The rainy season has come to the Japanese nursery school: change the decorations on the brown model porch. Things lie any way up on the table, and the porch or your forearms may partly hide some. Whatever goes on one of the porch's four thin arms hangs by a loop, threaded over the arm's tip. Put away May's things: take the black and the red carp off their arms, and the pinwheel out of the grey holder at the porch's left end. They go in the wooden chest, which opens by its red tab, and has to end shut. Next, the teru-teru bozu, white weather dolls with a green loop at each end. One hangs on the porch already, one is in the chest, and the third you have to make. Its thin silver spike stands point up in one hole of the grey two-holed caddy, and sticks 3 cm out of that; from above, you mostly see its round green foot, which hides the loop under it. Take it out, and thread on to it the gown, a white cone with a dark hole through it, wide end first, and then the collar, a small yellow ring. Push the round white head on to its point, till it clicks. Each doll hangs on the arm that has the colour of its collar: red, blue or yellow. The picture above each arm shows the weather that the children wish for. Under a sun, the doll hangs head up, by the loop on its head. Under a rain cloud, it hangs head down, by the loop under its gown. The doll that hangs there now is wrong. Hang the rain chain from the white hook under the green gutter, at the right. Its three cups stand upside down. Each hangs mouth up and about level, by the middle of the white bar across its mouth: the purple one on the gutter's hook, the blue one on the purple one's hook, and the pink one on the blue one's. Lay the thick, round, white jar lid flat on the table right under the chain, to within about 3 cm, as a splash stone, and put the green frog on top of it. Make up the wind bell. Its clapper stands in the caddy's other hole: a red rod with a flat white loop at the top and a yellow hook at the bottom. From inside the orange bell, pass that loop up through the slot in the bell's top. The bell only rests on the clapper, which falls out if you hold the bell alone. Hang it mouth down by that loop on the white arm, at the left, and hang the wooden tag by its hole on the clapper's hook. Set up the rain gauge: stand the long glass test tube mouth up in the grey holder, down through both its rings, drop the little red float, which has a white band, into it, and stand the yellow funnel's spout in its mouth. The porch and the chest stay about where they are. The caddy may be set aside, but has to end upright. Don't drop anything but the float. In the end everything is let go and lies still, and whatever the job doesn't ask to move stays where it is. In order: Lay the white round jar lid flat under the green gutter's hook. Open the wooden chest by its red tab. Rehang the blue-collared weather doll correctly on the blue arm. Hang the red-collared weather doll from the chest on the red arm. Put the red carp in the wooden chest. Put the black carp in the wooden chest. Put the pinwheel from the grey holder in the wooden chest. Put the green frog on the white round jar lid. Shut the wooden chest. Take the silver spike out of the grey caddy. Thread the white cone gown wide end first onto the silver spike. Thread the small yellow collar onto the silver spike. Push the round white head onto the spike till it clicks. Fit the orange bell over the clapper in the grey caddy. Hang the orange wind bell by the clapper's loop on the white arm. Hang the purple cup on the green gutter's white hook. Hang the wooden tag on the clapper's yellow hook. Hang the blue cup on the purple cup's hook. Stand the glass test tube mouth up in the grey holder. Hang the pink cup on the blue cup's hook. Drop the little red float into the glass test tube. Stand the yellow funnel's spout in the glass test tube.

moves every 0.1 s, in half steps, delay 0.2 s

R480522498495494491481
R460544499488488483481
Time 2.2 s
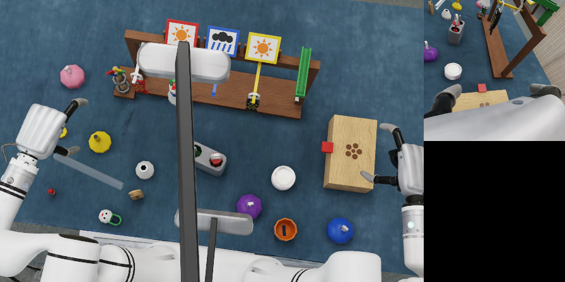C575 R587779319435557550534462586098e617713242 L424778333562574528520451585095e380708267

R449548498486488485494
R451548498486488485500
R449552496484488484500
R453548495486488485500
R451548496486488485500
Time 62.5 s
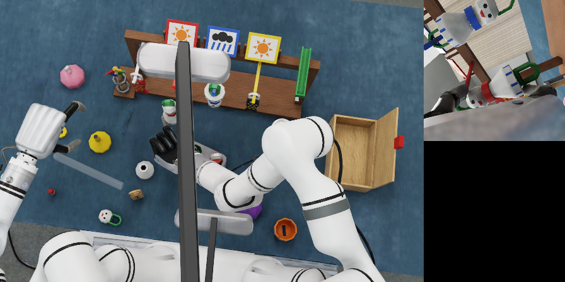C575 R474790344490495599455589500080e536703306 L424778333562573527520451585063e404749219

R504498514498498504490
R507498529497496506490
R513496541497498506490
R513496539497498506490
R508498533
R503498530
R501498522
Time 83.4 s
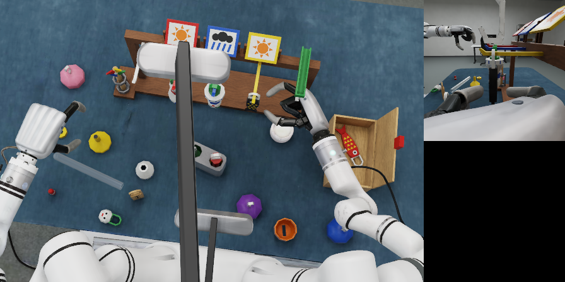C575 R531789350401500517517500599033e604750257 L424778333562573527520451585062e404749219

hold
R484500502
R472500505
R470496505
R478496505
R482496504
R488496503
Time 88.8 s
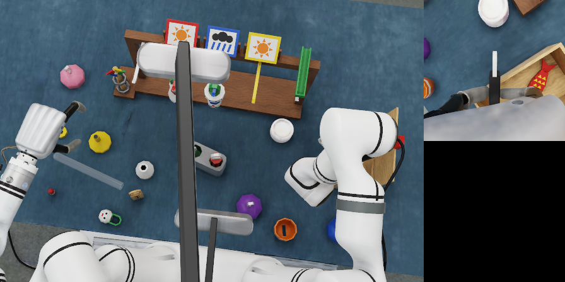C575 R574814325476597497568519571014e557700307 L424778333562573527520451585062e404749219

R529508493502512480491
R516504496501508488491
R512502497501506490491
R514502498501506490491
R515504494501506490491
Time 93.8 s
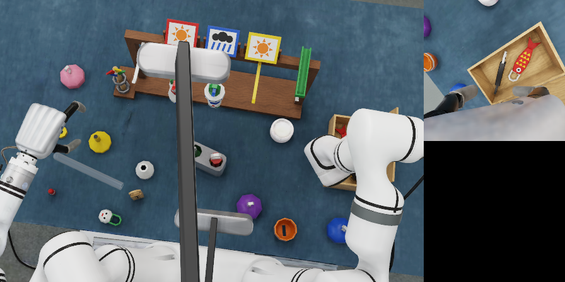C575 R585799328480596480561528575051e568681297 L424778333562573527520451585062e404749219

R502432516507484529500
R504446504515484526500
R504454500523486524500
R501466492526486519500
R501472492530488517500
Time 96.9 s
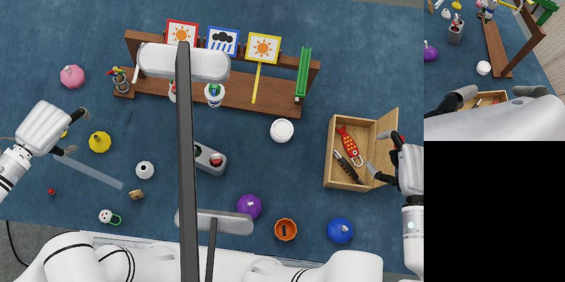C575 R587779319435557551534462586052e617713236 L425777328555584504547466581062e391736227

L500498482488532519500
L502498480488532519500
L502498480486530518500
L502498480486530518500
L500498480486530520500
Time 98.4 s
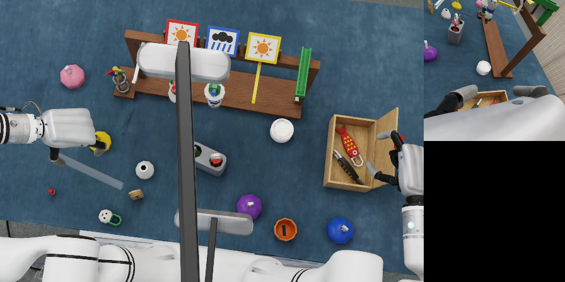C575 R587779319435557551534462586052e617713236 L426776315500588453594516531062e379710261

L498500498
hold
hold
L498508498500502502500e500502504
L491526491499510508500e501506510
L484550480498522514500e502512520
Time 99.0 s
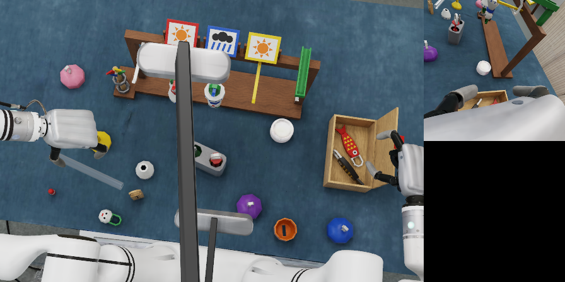C575 R587779319435557551534462586052e617713236 L426776314497588453594519529062e379709265

L476570469496534521500e503518528
L463584460497544527500e506522534
L455590457497554530500e509524539
L445590458496562535500e511526547
L436586465496572535500e516526553
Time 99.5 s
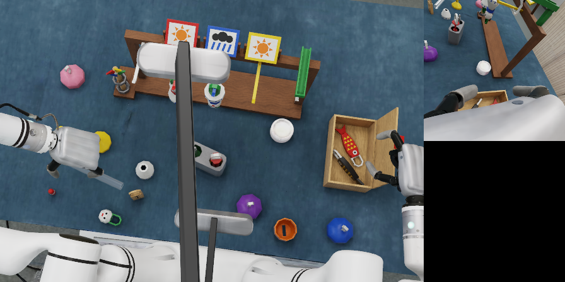C575 R587779319435557551534462586052e617713236 L417795306463583459592539497062e381713272

L429576476494578535500e520526554
L426564488494580535500e525526556
L428552506493584531500e526524553
L432540522493584529500e528522551
L442528535493580529500e530518549
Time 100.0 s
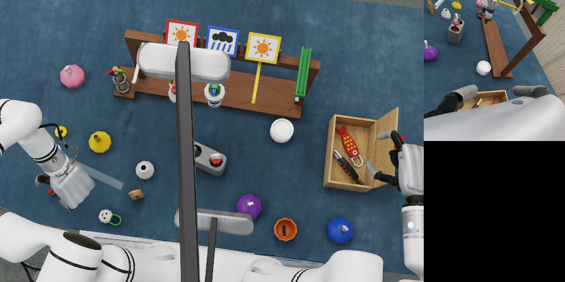C575 R587779319435557551534462586052e617713236 L398813303423564500552562441062e386719284

L453518544493574527500e529516543
L465510546492566521500e528514537
L477506543494554517500e524510530
L486502536498540514500e519508522
L495502523499524508500e512506513
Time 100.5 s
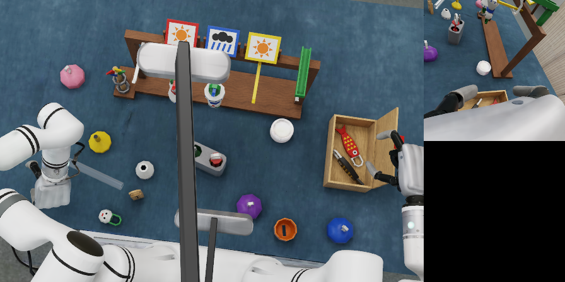C575 R587779319435557551534462586052e617713236 L386818314426548547493563423061e392723294

L501502508498508502500e505502506
L502500500
hold
hold
hold
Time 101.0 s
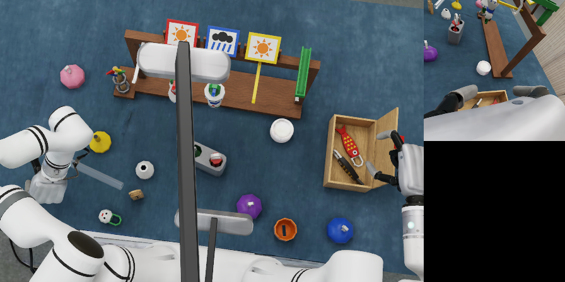C575 R587779319435557551534462586052e617713236 L385818317429546553483562424061e394724297

L500500504498506502500e502502504
L496500519497520506500e509504511
L495500541497538512500e516506518
L497496561496554517500e525508525
L507494580493568523500e534510532
L519488596493578529500e543512537
L541484608492588531500e549512537
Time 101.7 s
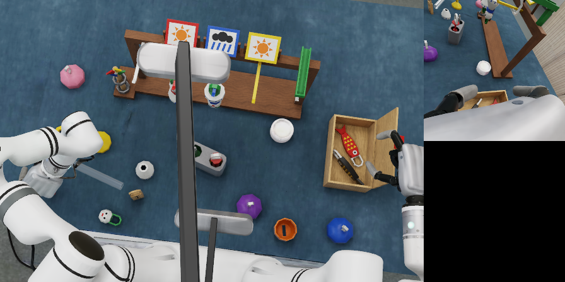C575 R587779319435557551534462586052e617713236 L385817329449541576447555435061e400725301

L563480613492592533500e552510536
L587478613494594537500e556510536
L607476604496592539500e558510534
L619478589496588537500e558508530
L625480570498582534500e553504524
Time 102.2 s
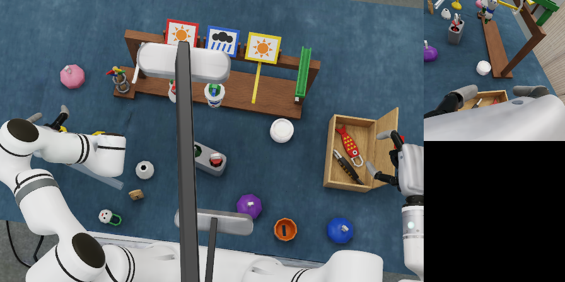C575 R587779319435557551534462586052e617713236 L403812358510541591403526499061e412728310

L621482551500572532500e548504519
L607486534501560526500e542504515
L581490521502546518500e531502510
L547496509501526512500e519502506
L520500502501510506500e508504501
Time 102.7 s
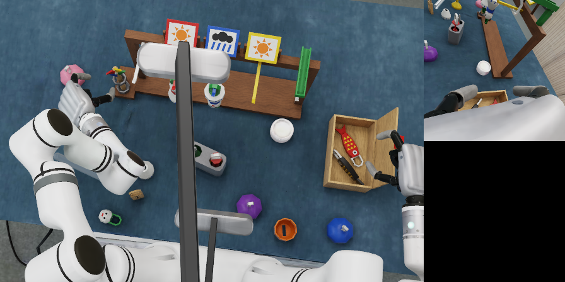C575 R587779319435557551534462586052e617713236 L431807371549549572417502555061e423729315

L506500501
hold
hold
hold
L500500500500500500475
L500500500500500500475
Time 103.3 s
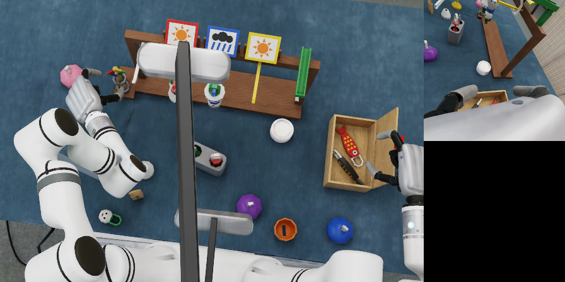C575 R587779319435557551534462586052e617713236 L434807371550551570419499559061e425729316

L500500500500500500492
hold
hold
hold
hold
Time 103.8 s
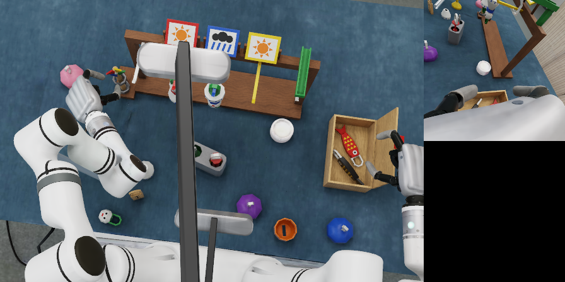C575 R587779319435557551534462586052e617713236 L434807371550551570419499559036e425729316

L509508511
L514514518
L518514520
L514512517
L512510513
L507506505
L507504505500500498491
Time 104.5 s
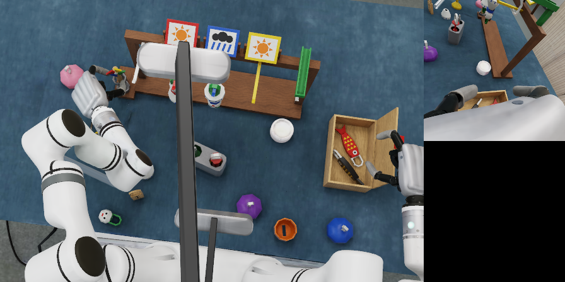C575 R587779319435557551534462586052e617713236 L437810375550551570419499559036e428731316

L507506507500500498491
L507508509
L509508509
L509506507
L504502504
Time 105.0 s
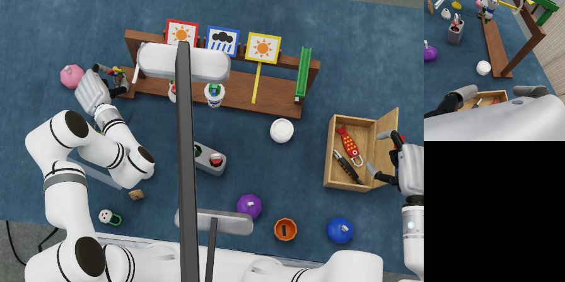C575 R587779319435557551534462586052e617713236 L438812377551550570419499559029e429732316

hold
L500500500500500500474
L500500500500500500474
L500500500500500500493
L500500500500500500493
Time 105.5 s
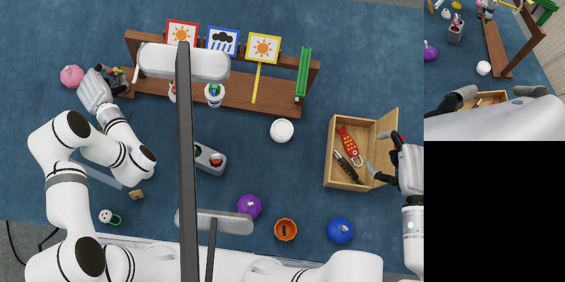C575 R587779319435557551534462586052e617713237 L439812378551550570419500559011e430732316

L500500500500500500493
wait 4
R470502505497490506477 L500476500
R441502509495478511477 L500452500
R446502506497480508491 L498454504
R448504504497482508500 L500456502
R438506505495478511500 L500448500
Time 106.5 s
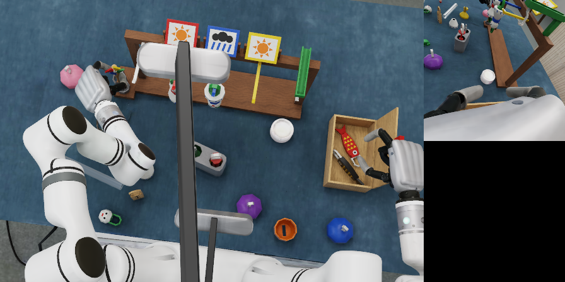C575 R579778321427554543527465590033e617713240 L439806378551550570419500559011e428727317

R446504504495480509500 L500454504
R448504504495480507500 L502456498502502500493
R438504505495476509500 L503448492502506500493
R450504506497482506500 L500456496
R448506504497482506500e498510520 L507474487510512503493
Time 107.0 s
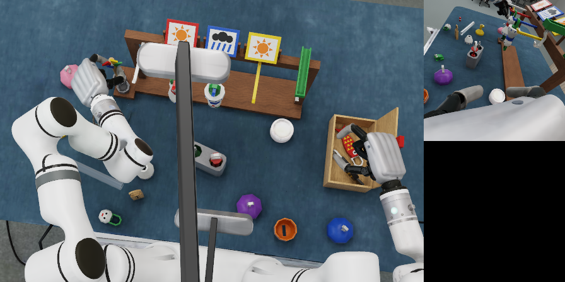C575 R564778322416547526513470595033e617713247 L439794377552550569420500560011e426719318

R436506505495476511500 L515484472515524504493
R448502506497480508500 L509494471508520503493
R448502506497482508500 L511500471508520503493
R436502507495478511500 L520500463515526504493
R448502504497480506500 L514506466509520505493
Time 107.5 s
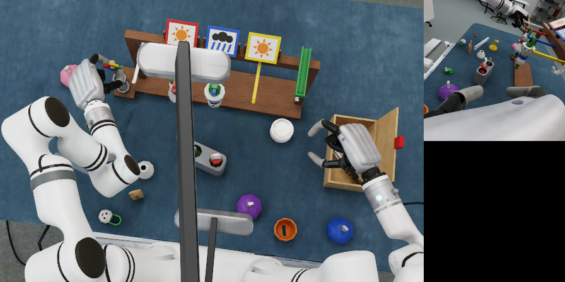C575 R550779324409540510499474597033e616715255 L442789372562544565431492572011e424720317

R450502506497480506500 L524512463508520503493
R436502507495476511500 L539512455510526503493
R448502504497482508500 L530516460506520503493
R478502501500492502500 L532510464508518501493
L546510459508524501493
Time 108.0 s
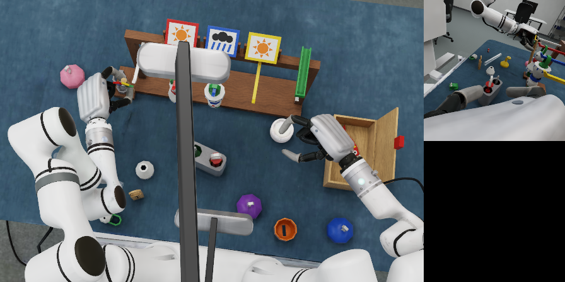C575 R535779325406532491483476596033e614718264 L449791362573541555447483583011e425729316

L546512459506522501493
L546504461508522503493
L553498458508524503493e503532488
L556496459506522501493e499528488
L554490464506522497493
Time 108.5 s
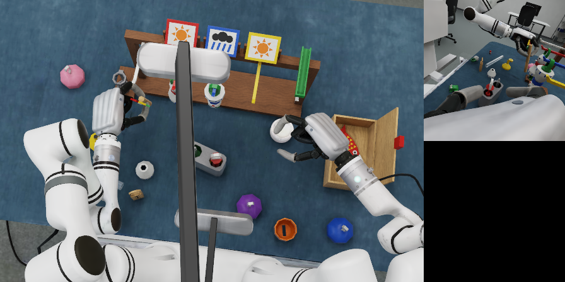C575 R535779325406532491483476596033e614719265 L462793352582540541467475591011e429737314

L558484465508524499493
L561482467508524501493
L561478469506524501493e500500500
L561472471506524501493
L558472475506522499493
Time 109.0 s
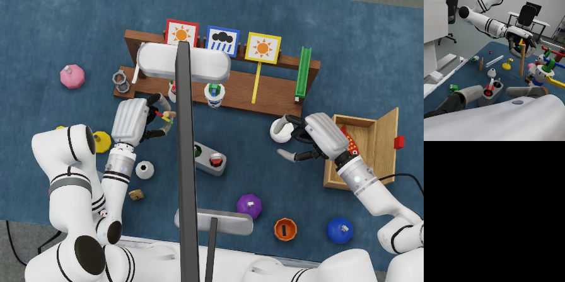C575 R535779325406532491482476596033e614719265 L477789343589539525486469594011e431740313

L560472475506524499493
L561474473504526500493e497480508
L554478476504524502493e483480506
L552478478504524500493
L560482475504528500493
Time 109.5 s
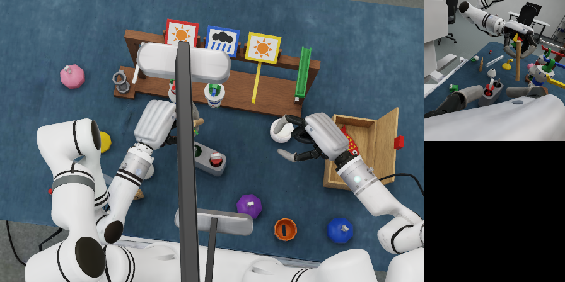C575 R535779325406532491482476596033e614719265 L492783336592539507507465593011e434736315

L550486480504524500493
L550488480502524500493e489478505
L560486475502528502493e489472507
L544486481502522500493
L542486479504522500493
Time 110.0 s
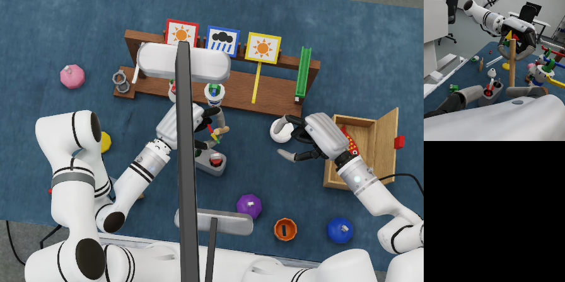C575 R535779325406532491482476596033e614719265 L506779330591539486529463588011e436730317

L546486479504524500493
L546484479504524500493
L525490489502512500493
L519490492502510500493
L521488490502512500493
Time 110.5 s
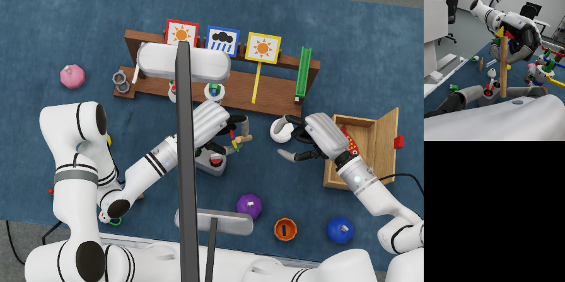C575 R535779325406532491482476596033e614719265 L516777325587540472544461581011e439724319

L521486490502512500493
L517490492502508498493
L515492494502506498493
L513494494502506500493
L513492492502508500493
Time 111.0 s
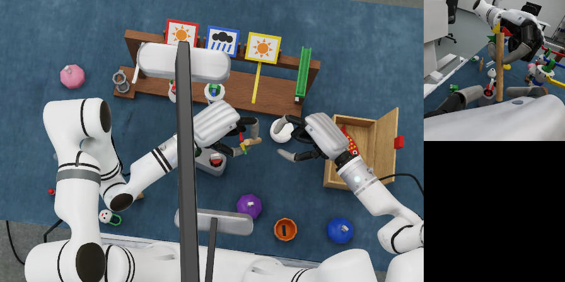C575 R535779325406532491482476596033e614719265 L520775323585540465550460577011e442720320

L511492495500506500493
L511492495500506500493
L508494497
L504496500
hold
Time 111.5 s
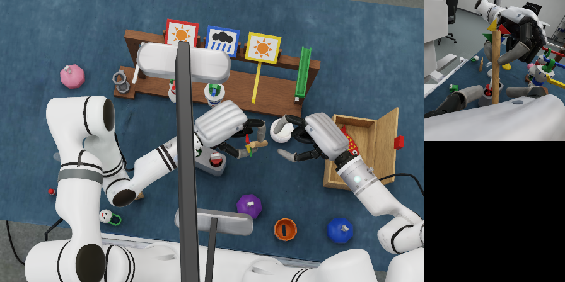C575 R535779325406532491482476596033e614719266 L523773322583540461554460574011e444718320

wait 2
R486506500
R472508499498500500500
R468504500
R474502501
R484502500
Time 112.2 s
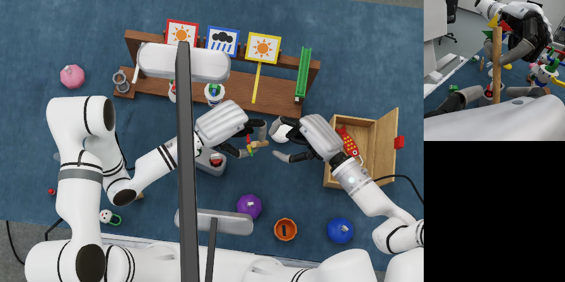C575 R531781325406533490482477596033e613721266 L523773322583540461554460574011e444718320

R486500500498500500493
R486500502498500500493
R484500502
R486502502
R486500500
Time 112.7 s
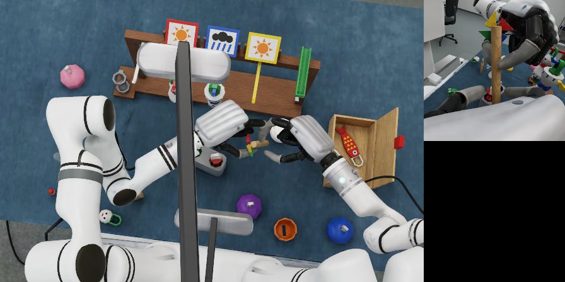C575 R527782324406533490482479596028e613723267 L523773321583540461554460574011e444718320

R490498501
R494498503
R498498502
R500496502502502500475
R500496502502502500475
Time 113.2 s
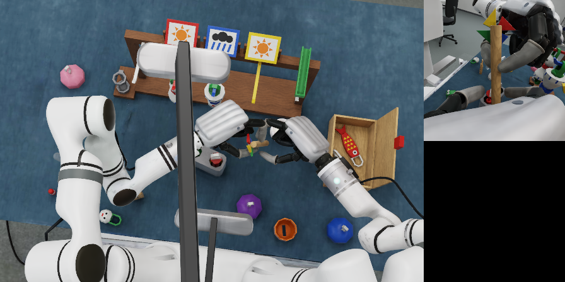C575 R525783324406533489482479596028e612725267 L523773321583540461554460574012e444718320

R500496502500500502492
R500498502500500500492
R500498502502500500492
hold
hold
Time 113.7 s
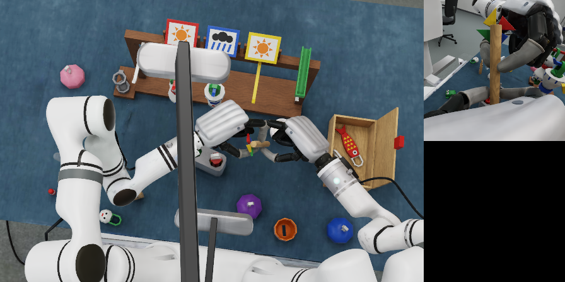C575 R525783324406533490482478596012e612725267 L524773321583540461554460574012e444718320

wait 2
L500502500500500500524
L500502500500500500524
L500502500500500500514
R500504498
R500504498
hold
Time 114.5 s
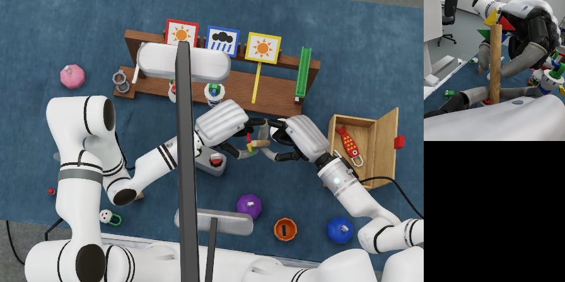C575 R525782324406532490482478596012e612725267 L524773322583540461554460574025e443717320

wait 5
L475488511
L450476524
L457480525
L451492514504494504533
L437498509505490507533
L431500514505488507516
R511510507493508495492 L433502510507486507505
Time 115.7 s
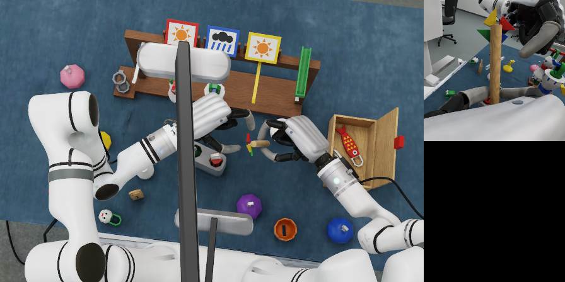C575 R525782324406532490482478596012e612725267 L511770325583543464553460575053e436713320

R521518512489514489492 L428506508507484509500
R524516513487518489492 L426506508505484509500
R513508511493512495492 L452504505505490506500
R513510509492512497492 L452504505505490506500
R519516512491514491492 L438506507505488507500
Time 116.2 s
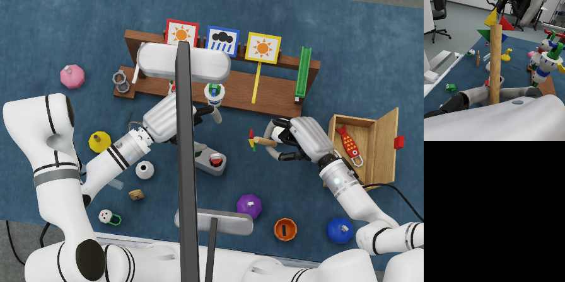C575 R529786326408539497491486599012e613723265 L495771327583550477547459578054e425713318

R524518513487516491492 L426508508505484509500e437498477
R515508510491512495492 L452504505505490506500e447496480
R513508511493512495492 L452502505505490506500
R520514514491516493492 L438504505507488509500
R522518516489518493492 L426506508505484509500
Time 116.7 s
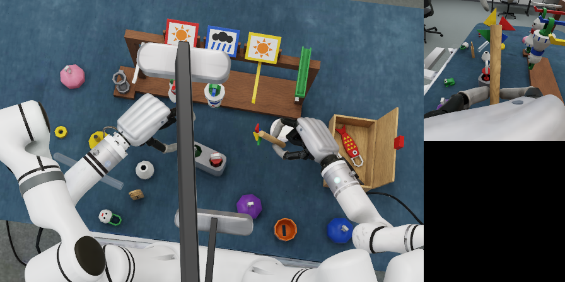C575 R534791328412547504501495600012e613723265 L481773329582556487542458580054e415714314

R513508511493510495492 L452504505505490506500e455494475
R513508511493512495492 L452504505505490507500e452492469
R522514514491516491492 L438504507505488507500
R522518516487518493492 L426506508507486509500
R513508511494512497492 L452504504505490507500
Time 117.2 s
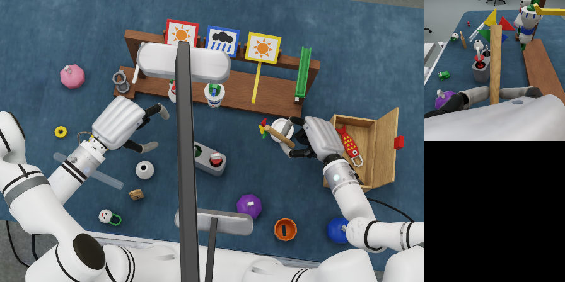C575 R540797331417554511515503599012e612723268 L465774330579562499535457583054e405713307

R515508508493512495492 L452504504505490507500e464494468
R521514510491514491492 L438504505507488507500e457492459
R523516511489518491492 L424508509507484509500
R513508509493512495492 L454504505505490506500
R513508507493512495492 L452502505505490506500
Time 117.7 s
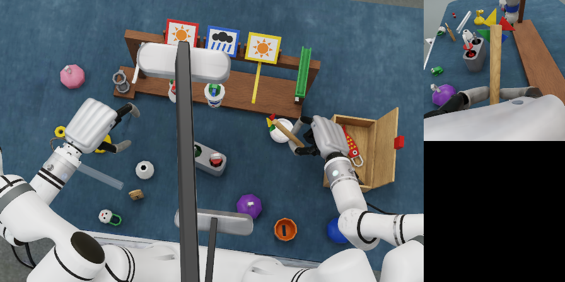C575 R546801333423562516528511595012e610723273 L450776331574567510529455584054e396712300

R519512506491514491492 L436504505505488509500e470490463
R523512505489518489492 L424506507505486511500e467490458
R513506505493512495492 L452504505505490506500
R512506503495510494492 L454504503505490506500
R520508502491514491492 L438504505505488507500
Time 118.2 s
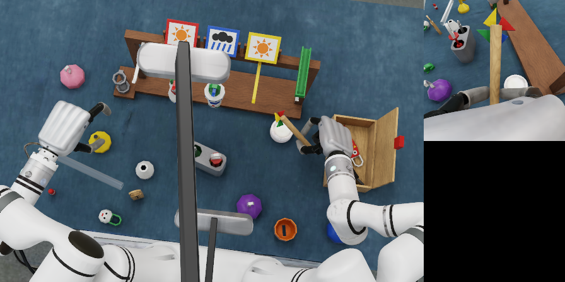C575 R551805334430569519540516590012e606724279 L436777332568571520524453585054e390712293

R522508501489518489492 L426506506505484511500e478496462
R512504503495512494492 L450502504505490507500e480494466
R518508500491516491492 L482500502
R532512496486524485492
R536512496484528484492
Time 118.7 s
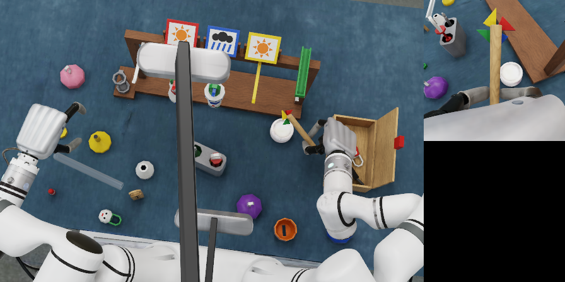C575 R557808333439576521553519583012e602725285 L425778333562573528520451585054e387712287

R535512492482528482492
R535510492484528482492 Le492494487
R535510490484528482492 Le492492485
R535512488484528482492
R533510488484526484492
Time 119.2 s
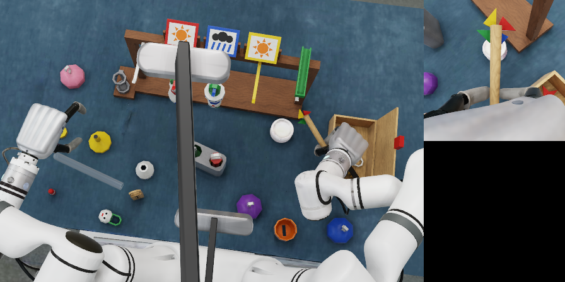C575 R567812331459589521575520563012e593728293 L425778333562573528520451585054e386711286

R533510488484526482492
R533510490484528482492
R531510486484528482492
R531508486484528484492
R515504494491518491492e470490520
